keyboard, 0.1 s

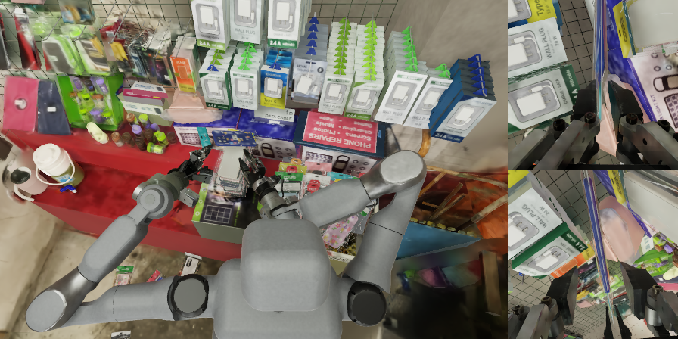R -55 921 560, -46 10 88, -39 87 -30, 43. L -167 891 575, 41 38 83, -34 91 -25, 12. Camera 1512, -1 88 48, 100 2 0

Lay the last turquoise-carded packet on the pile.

R> a5 f2 w7 l1 L> x12
